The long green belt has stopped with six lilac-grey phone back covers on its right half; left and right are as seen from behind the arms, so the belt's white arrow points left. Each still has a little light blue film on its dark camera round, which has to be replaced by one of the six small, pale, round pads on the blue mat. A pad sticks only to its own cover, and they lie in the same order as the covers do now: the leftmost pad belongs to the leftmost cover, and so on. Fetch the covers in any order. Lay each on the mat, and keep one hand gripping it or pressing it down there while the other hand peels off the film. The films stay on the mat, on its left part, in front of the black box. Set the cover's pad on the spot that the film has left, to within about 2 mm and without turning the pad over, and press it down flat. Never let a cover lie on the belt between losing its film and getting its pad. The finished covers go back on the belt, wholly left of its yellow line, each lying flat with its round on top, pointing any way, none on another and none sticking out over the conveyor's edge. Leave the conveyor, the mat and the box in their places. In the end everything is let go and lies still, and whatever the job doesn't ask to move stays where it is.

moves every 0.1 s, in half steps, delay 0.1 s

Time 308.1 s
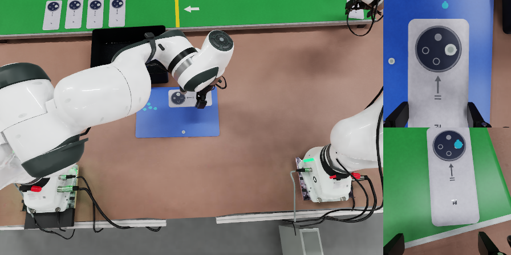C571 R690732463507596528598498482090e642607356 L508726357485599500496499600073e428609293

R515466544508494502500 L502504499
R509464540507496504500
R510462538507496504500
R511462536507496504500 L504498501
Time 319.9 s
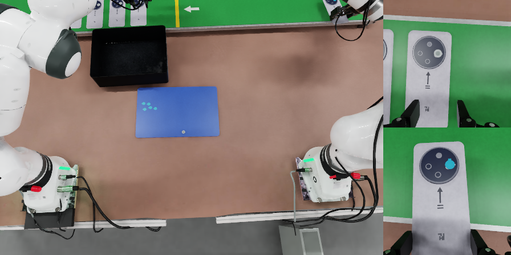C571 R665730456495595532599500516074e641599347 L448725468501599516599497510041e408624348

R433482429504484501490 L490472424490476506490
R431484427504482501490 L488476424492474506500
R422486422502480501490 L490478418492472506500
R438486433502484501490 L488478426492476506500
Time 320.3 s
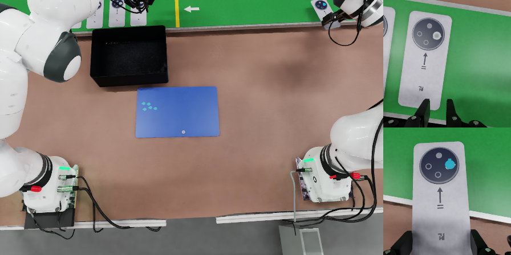C571 R655730450491594532597500526074e639595343 L451724461500599514598497520024e410621344

R437484430502484501490 L490476426493476504500
R433484429502482501490 L490476426495474505500
R426484423502480501490 L491478423495470505500
R440484433502484501490 L488478432495476505500
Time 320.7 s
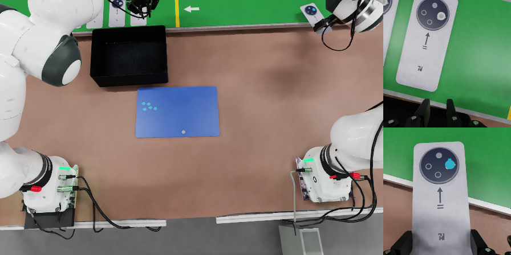C571 R644730443488594531593501536074e636592339 L454724454499599512595498530024e412618340

R444484432502486499490 L490478433495478505500
R448484435502486499490 L489478437497478503500
R442486432502484499490 L489478435497476503500
R437486430504484499490 L490478431497474503500
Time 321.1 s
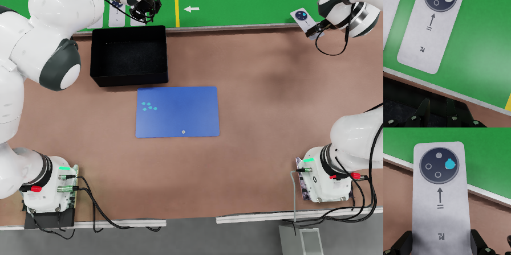C571 R635730437485594529590501544074e634590335 L457724448498599510592498538024e413615336

R435486430504484499490 L493478429495474503500
R435486430502482499490 L493478429495474503500
R437484430502482499490 L492478431495474503500
R439484431502482499490 L492478431497474503500
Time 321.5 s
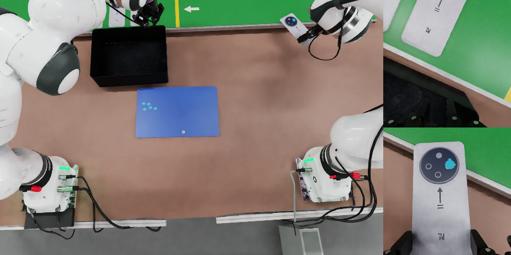C571 R623730430481594527584501553074e631588331 L460724440497600509587498549024e415612332

R439484431502484499490 L492480431497474503500
R439486431502484499490 L493480429497476503500
R439486431502484499490 L493480429497476503500e479454463
R440486431504482499490 L492480431496476501500e479454465
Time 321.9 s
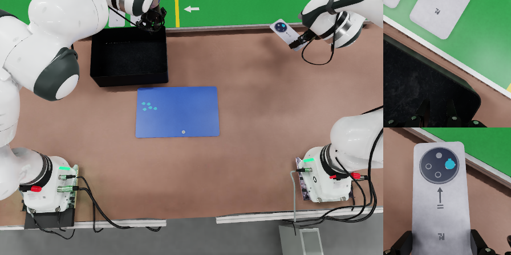C571 R614730424478594525580502560074e629586328 L463724434496600508582499557024e415611329

R442486432505482497490 L490478433498474501500
R442486432505482497490 L490478433497476503500
R444486432503484497490 L493478429497476503500
R444486432503484497490 L493478429497476503500
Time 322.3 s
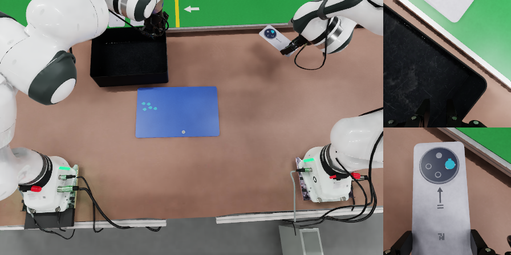C571 R603730417476594523573502568074e626585325 L466724428497600506576498565024e416608326

R446486433503484497490 L490480431497476503500
R446486433504484499490 L488480432497476503500
R446486435504484499490 L487480434497476503500
R448486435505484497490 L489480435497476503500
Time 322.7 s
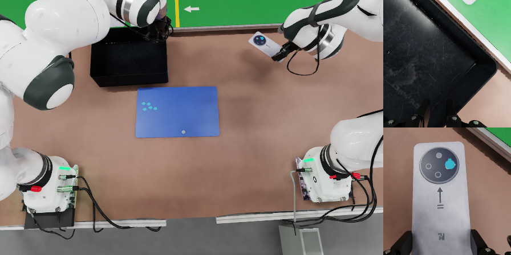C571 R592730409473594520565502576074e623584322 L469724420497600505568499573024e416606323

R448486435505484497490 L490480433497476503500
R450486436505484497490 L492480433498476501500
R450488436505482497490 L492480433498476501500
R451488436505482497490 L492480433498476501500
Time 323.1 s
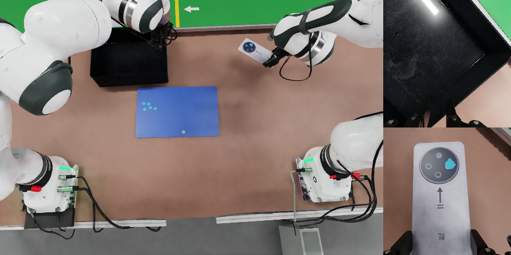C571 R582730403471594518559502581074e620584319 L472724414497600504562499579024e416605320

R451490438505484497490 L490480433498476501500
R453492439504484499490 L492480431498474501500
R453494439504484499490 L492480431498474501500
R454496441504484499490 L492480431498476501500
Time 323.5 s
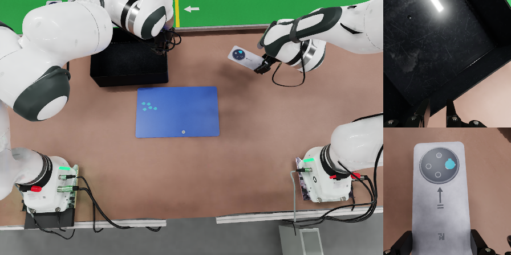C571 R571731396469594515549503587074e618583317 L475724407497600503552499585024e416603316

R454500443505484497490 L492482431498476501500
R454504443505484497490 L492482433496476501500
R454508443505484497490 L492482433496476499500
R454514443502484499490 L492482433496476499500
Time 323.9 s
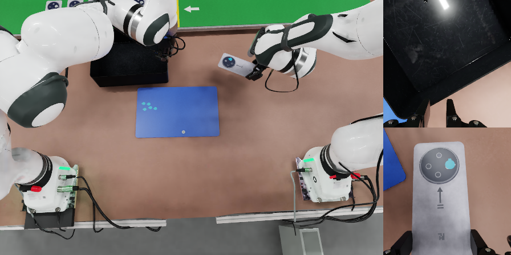C571 R562731390468594513542502591074e616584316 L478724401497600503545499590024e416602313

R453518445502484499490 L492482433496474499500
R452524449502484499490 L494482432496474499500
R451528451502484499490 L495482430496474499500
R447530452502484499490 L497482431496476499500
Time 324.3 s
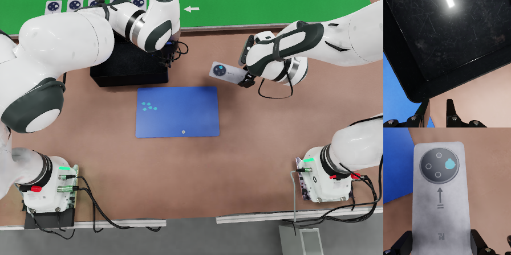C571 R553732382468594511533501594074e614584316 L481724395497600503535499594024e416601310

R445530453500484500490 L495484430496476499500
R442530457500484500490 L494484432496476499500
R441528458500484500490 L494484432494474498500e464468481
R441528458502482499490 L494484432494474498500e463468483
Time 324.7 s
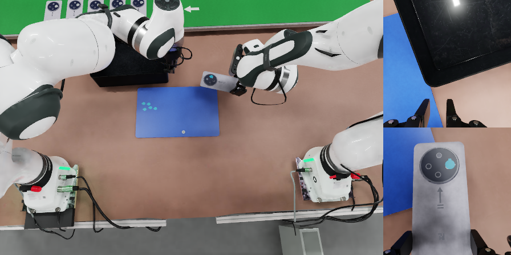C571 R544735375467594507525501597074e611585319 L484724388498600502526498597024e416599307

R441530458502482499490 L494484432495474496500
R442530457502484499490 L494484432497476497500
R442530457501484498490 L495486430496478499500
R442530457501484498490 L495488428496478499500
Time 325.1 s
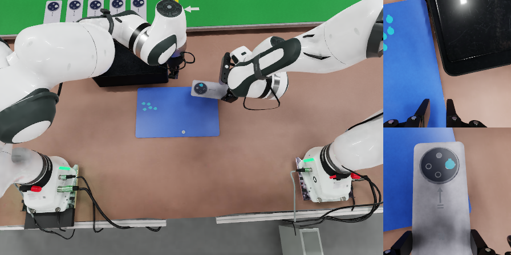C571 R533738368465594504513500599074e607588324 L487725381499600502514498599024e415598305

R444530457501486498490 L497494431496478499500
R445530460501486498490 L496498432496480499500
R447534460501486498490 L493504436496482499500
R448538463501486498490 L493508436496482499500
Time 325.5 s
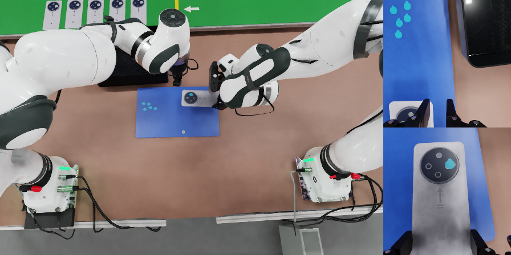C571 R523741361465594500503501600074e602591327 L490726375500600502506498600024e415598303

R462548473501490498490 L494512440496484499500
R474560480502494499490 L493518442494486500500
R490560491 L494524448494488500500
R501558496 L494530455496490501500
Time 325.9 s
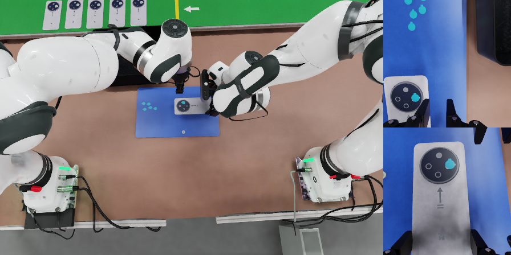C571 R517746357465594499498501600074e598595331 L492729369501600501501499600024e416598301

R504546499 L492536460498492501500
R506532502 L494540463498492501500
R506520502 L493544465498494501500
R505514504 L495542467498494501500
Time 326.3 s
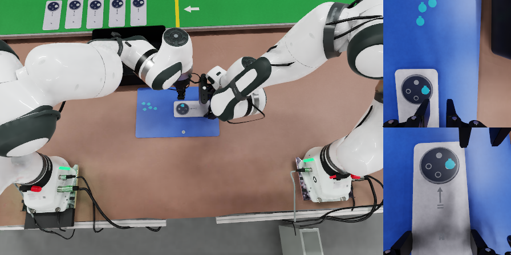C571 R516751357465594499499501600074e595599335 L493734365501600501499499600024e418599300

R507510504 L491530473497494503500
R507510504 L491526474497496503500
R510512503 L492520477
R510514503 L493514479
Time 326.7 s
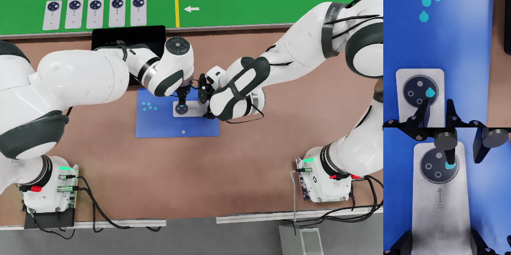C571 R516751357465593499499501600074e595599336 L493740363501600501499499600024e421602300

R512514503 L493514479
R512512503 L493514479
R512512503 L493514481
R512510501 L493514481
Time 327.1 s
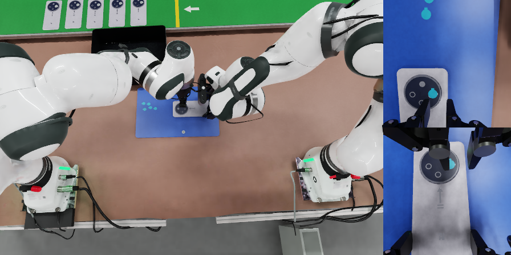C571 R516752357465593499499501600074e594600336 L494743362501600501499499600024e422603300

R510510501 L493514481
R509508498 L492510483
R507504498 L494508484
R505502495 L494502486
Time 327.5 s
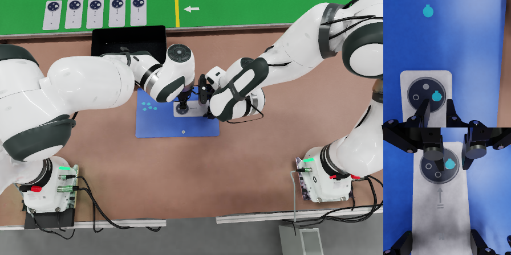C571 R516753358465594500499500600074e594600337 L494745361501600501499499600024e423604300

R507502496 L493500488
R507502496 L493496490
R507502496 L493496490
R507502496 L493496490
R507502496 L493496490
R507502496 L493496490
R507502496 L493496490
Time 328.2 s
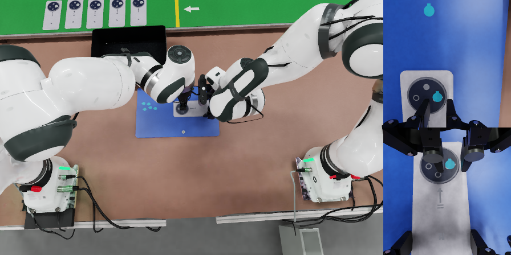C571 R516753358465594500499499600074e594600336 L494746361501600501498499600024e424604300

R507502496 L493496490
R507502496 L492494492
R507502496 L491494493
R507502496 L493494494
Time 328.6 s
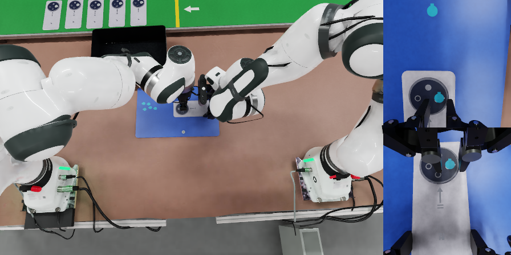C571 R516753358465594500499499600074e594600336 L494746360500600500497500600024e423604300

R507502496 L495492495
R507502496 L495492496
R507502496 L497494497
R507502496 L496496499
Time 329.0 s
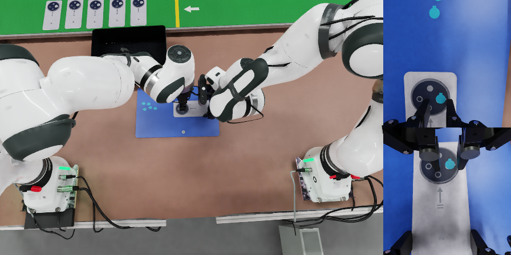C571 R516753358465594500499499600074e594600336 L493745359500600499497501600024e423604300

R507502496
R507502496
R507502496
R507502496
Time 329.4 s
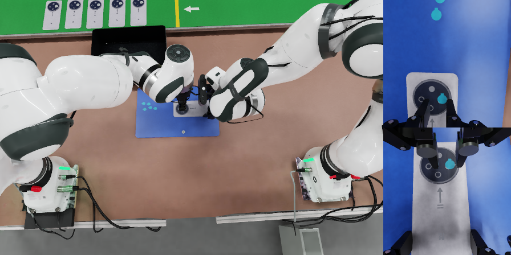C571 R516753358465594500499499600074e594600336 L493745359500600499496501600024e422603300

R507502496
R507502496 L498508506
R507502496 L495514509504502501500
R507502496 L495514509
R507502496 L497516510
R507502496 L501516511
R507502496 L503520511
R507502496 L504522514
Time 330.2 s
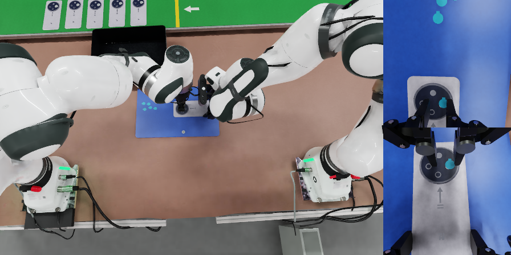C571 R516753358465594500499499600074e594600336 L492746358500600498496502600024e422603300

R507502496 L504524514
R507502496 L504524516
R507502496 L506524516
R507502496 L506522516
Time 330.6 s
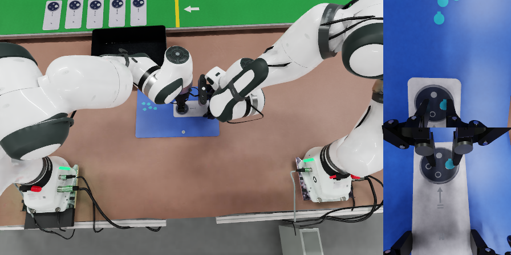C571 R516753358465594500499499600074e594600336 L491747358500600498496502600024e422603300

R507502496 L506522516
R507502496 L506522516
R507502496 L506522514
R507502496 L508520515
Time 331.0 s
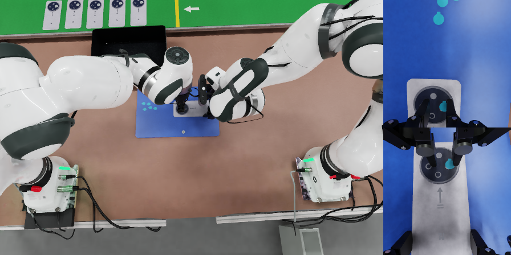C571 R516753358465594500499499600074e594600336 L491747358499600498496502600024e423604300

R507502496 L508520515
R507502496 L508518517
R507502496 L508518517
R507502496 L506516514
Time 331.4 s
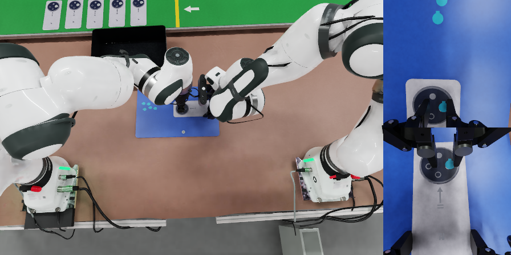C571 R516753358465594500499499600074e594600336 L491748359500600499496501600024e423604300

R507502496 L506512510
R507502496 L509506507
R507502496 L509502505
R507502496 L509502505
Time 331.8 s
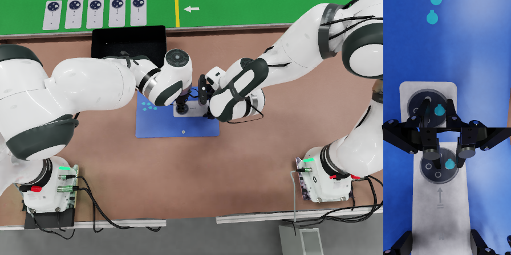C571 R516753358465594500499499600074e594600336 L491749360499600501497499600024e424605300

R507502496 L509502505
R507502496 L507502504
R507502496 L506502502
R507502496 L504502501
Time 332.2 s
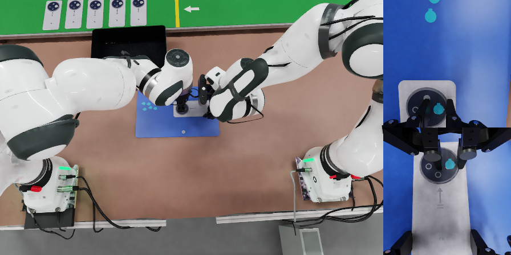C571 R516753358465594500499499600074e594600336 L492749360500600501498499600024e424605300

R507502496 L504502501
R507502496 L504502501
R507502496 L504502501
R507502496
R507502496
R507502496
R507502496
R507502496
R507502496
R507502496
R507502496 L502502499498498499481
R507502496 L502502499498498499481
R507502496 L502498501498498499482
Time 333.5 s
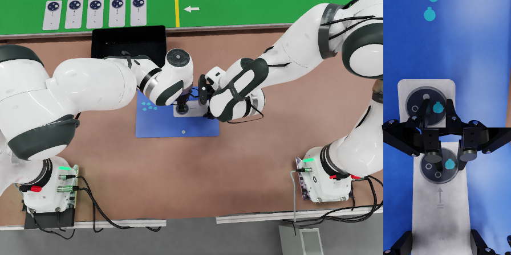C571 R516753358465594500499499600074e594600336 L492749360500600501498499600017e424605300

R505502495 L500494500498500499494
R505502495 L500488500498500499494
R505502495 L500482500498500499494
R505502495 L498476499
R505502495 L498468499
R505502495 L498464499
R505502495 L498458499
R505502495 L498460499
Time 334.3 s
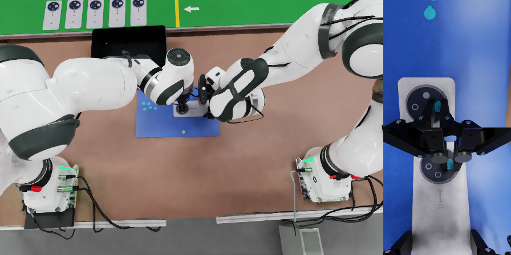C571 R516753358465594500499499600074e594600336 L492749360500600500498500600011e425605301

R505502495 L499462498
R505502495 L492468492
R505502495 L485474485
R505502495 L482476484
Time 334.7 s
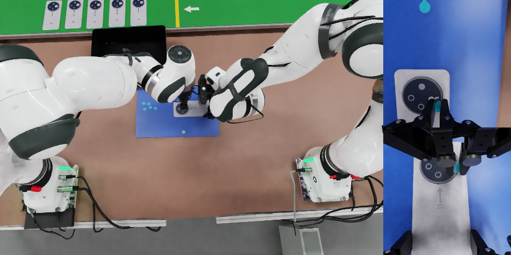C571 R516753358465594500499499600074e594600336 L495747362501600501498499600011e424605301

R505502495 L482476484
R505502495 L482478484
R505502495 L483480487
R505502495 L482486489
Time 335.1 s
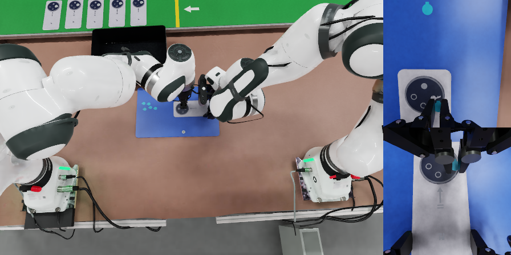C571 R516753358465594500499499600074e594600336 L494745361501600500498500600011e423604300

R505502495 L485494494
R505502495 L490500497
R505502495 L496504501
R505502495 L501504504
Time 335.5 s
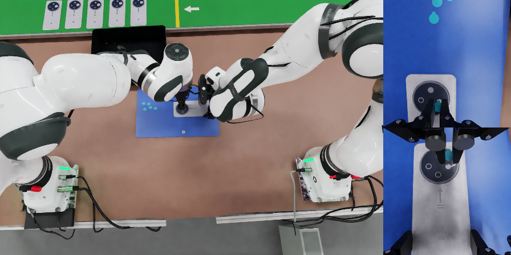C571 R516753358465594500499499600074e594600336 L492744360500600499498501600011e421602300

R505502495 L505504505
R505502495 L507502504
R505502495 L507502504
R505502495 L507502504
R505502495 L507502504
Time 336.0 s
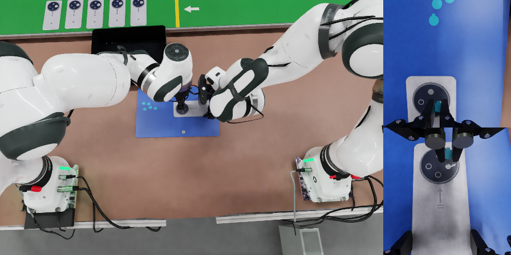C571 R516753358465594500499499600074e594600336 L491744360500600499498501600011e421602300

R505502495 L507502504
R505502495 L507502504
R505502495 L505504504
R505502495 L505504504
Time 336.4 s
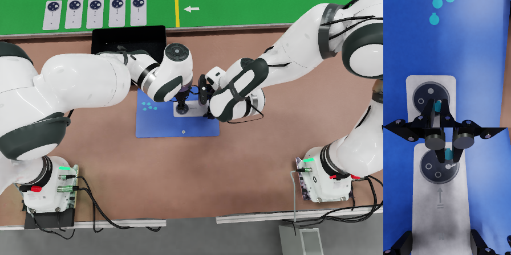C571 R516753358465594500499499600074e594600336 L492744360500600500498500600011e421602300

R505502495 L503504503
R505502495 L501504502
R505502495 L501506502
R505502495 L501506502
R505502495 L495506503
R505502495 L489504503
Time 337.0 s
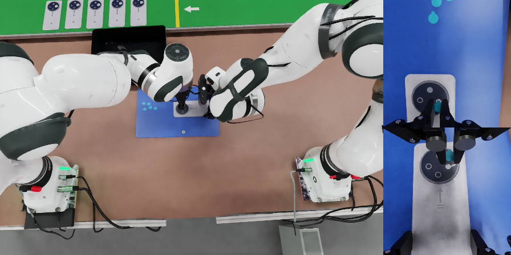C571 R516753358465594500499499600074e594600336 L492744360500600500498500600011e422602300

R505502495 L472502504
R505502495 L454498508
R505502495 L435496509
R505502495 L421494509
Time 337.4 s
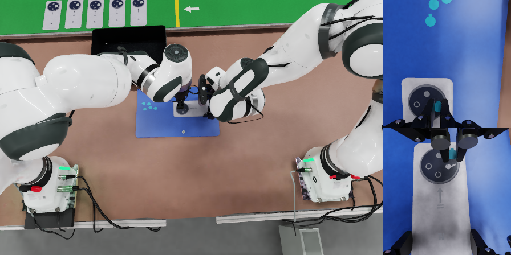C571 R516753358465594500499499600074e594600336 L490745361500600501497499600011e422602300

R505502495 L414488503
R505502495 L411482498
R505502495 L410476495495504496490
R505502495 L410474493495504496490
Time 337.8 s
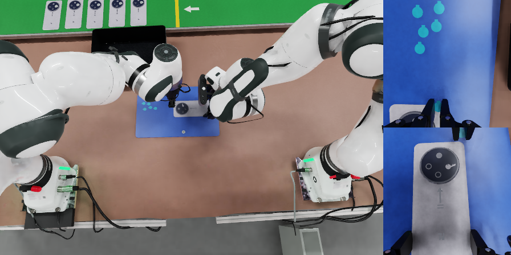C571 R516753358465594500499499600074e594600336 L480747364498600502496497600011e420601301

R505502495 L410476493495504496490
R505502495 L413478492495506495490
R505502495 L426490490495506495490
R505502495 L437502486495506495490
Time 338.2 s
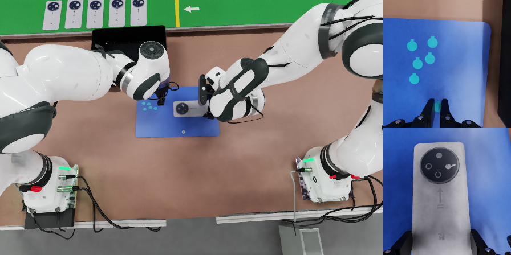C571 R516753358465594500499499600074e594600336 L470746366498600503495497600011e415597302

R505502495 L457510484495504496490
R505502495 L474514482495504495490
R505502495 L486512482493504494490
R505502495 L492510485493504494490
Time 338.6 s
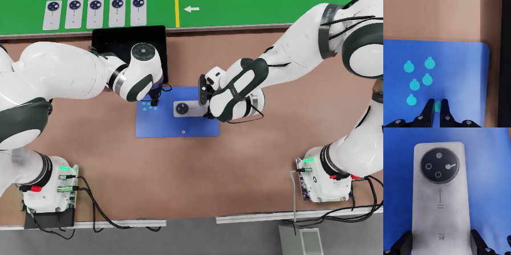C571 R516753358465594500499499600074e594600336 L464748366497600503496497600011e414597303

R505502495 L493506488493502494490
R505502495 L492504492495502495490
R505502495 L494504490495500495490
R505502495 L494504490495502495490
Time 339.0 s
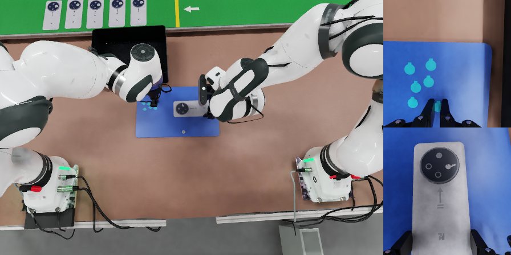C571 R516753358465594500499499600074e594600336 L464749366498600502497498600011e414597304

R505502495 L494504490495500495514
R505502495 L494502490495500495512
R505502495 L494502492497500495512
R505502495 L493500494
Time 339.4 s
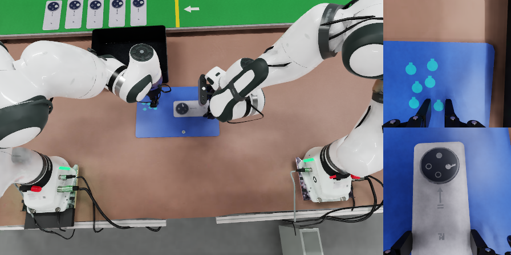C571 R516753358465594500499499600074e594600336 L464750365499600501497499600022e414597304

R505502495 L497496495
R505502495 L500492494
R505502495 L504478495
R505502495 L504464493
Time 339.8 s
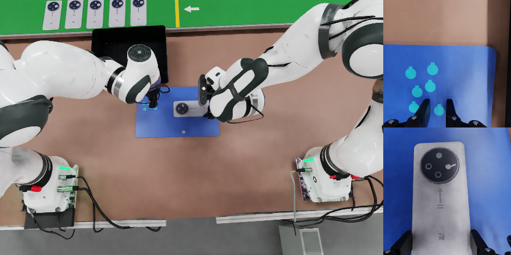C571 R516753358465594500499499600074e594600336 L463750365499600501497499600023e414597304

R505502495 L517458478
R505502495 L527456464
R505502495 L536464446
R505502495 L539472436
